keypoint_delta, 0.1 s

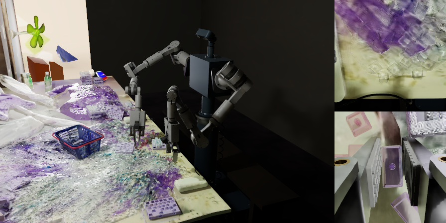R -186 818 1680, -3 91 -42, -100 0 7, 16. L 22 731 1340, 0 100 1, -34 -1 94, 81. Camera 841, 0 34 94, 100 0 0

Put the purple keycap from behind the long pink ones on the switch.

R500500500496500500504500500 L499501502501499500501500500
